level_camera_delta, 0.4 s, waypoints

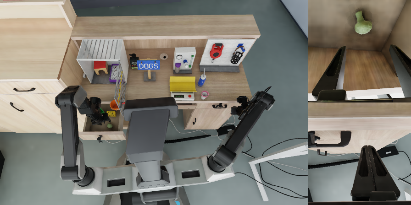R 523 1038 498, 0 70 71, 100 0 0, 0. L -332 1037 393, 16 98 6, 95 -17 25, 57. Camera 997, -1 89 46, 100 2 0

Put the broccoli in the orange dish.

L508570499499500500501
